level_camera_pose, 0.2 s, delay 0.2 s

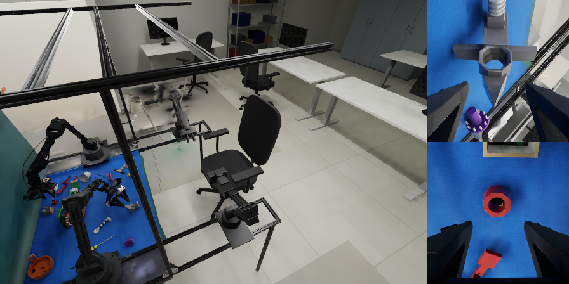R -1042 1114 808, -1 100 -1, -96 -1 -28, 44. L -541 1109 757, 77 57 -29, 64 -74 23, 48. Camera 1182, 0 63 77, 100 0 0
R239778452499600499404499472044 L365777439577557471564426523048

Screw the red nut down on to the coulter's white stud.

R240778452499600499404499472044 L362775442575559472565427522049
